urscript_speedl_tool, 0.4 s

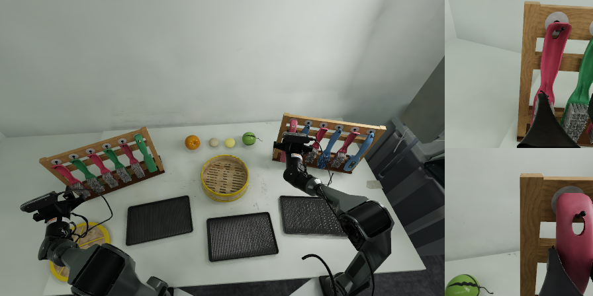R 266 679 600, 16 11 98, 99 -1 -16, 28. L -564 678 350, -45 21 87, 89 -1 46, 39. Camera 926, -2 79 62, 100 2 0

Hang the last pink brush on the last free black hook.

speedl(in_tool([-0.001, -0.001, 0.000, 0.00, 0.00, 0.00]), a=5) # right
rq_move(224) # right
speedl(in_tool([0.000, 0.000, 0.000, 0.00, 0.00, 0.00]), a=5) # left
rq_move(156) # left
